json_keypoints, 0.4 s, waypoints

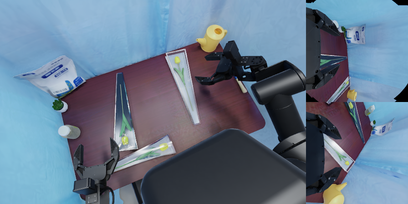R 418 -283 180, 57 49 -66, 66 -75 2, 108. L 271 226 220, 96 -14 -26, -14 -99 0, 108. Camera 155 40 836, 26 -10 -96, -36 -93 0
{"right": {"points": [349.3, -340.9, 259.3, 375.7, -234.6, 178.7, 460.5, -330.4, 181.8]}, "left": {"points": [156.5, 243.0, 251.6, 261.9, 162.9, 220.3, 280.4, 289.6, 220.4]}}

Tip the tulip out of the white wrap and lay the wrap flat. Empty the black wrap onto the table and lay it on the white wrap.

{"right": {"points": [413.1, -313.9, 230.1, 388.2, -215.3, 139.8, 505.8, -265.7, 143.0]}, "left": {"points": [155.6, 241.9, 252.0, 260.4, 161.2, 220.5, 279.7, 287.7, 220.4]}}
